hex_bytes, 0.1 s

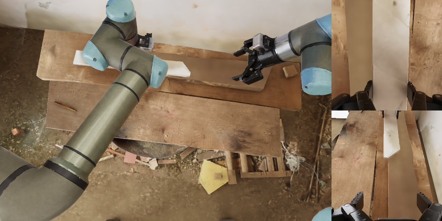R 236 784 368, -57 82 6, 11 1 99, 87. L -134 863 423, -4 100 -2, -10 -2 -99, 56. Camera 973, 0 97 26, 100 0 0

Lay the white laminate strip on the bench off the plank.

8008008008008008000007FA7FD7FD800800800D25
